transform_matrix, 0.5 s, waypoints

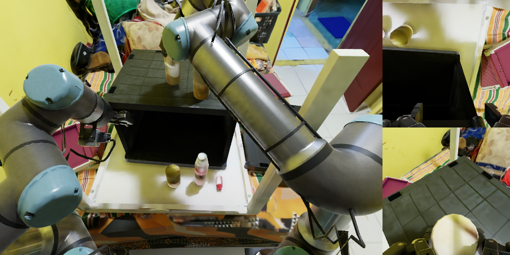R 615 53 524, 34 42 -84, 73 -68 -5, 61. L 378 233 414, 47 4 -88, 1 100 5, 88. Camera -27 -7 907, 62 -1 -79, -1 -100 1
right matrix: 0.598 0.728 0.337 0.615 0.598 -0.684 0.417 0.053 0.534 -0.047 -0.844 0.524; gripper: 0.061
left matrix: -0.883 0.006 0.470 0.378 0.027 0.999 0.038 0.233 -0.469 0.047 -0.882 0.414; gripper: 0.088

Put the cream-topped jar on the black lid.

right matrix: 0.597 0.728 0.337 0.617 0.600 -0.685 0.413 0.052 0.531 -0.044 -0.846 0.518; gripper: 0.020
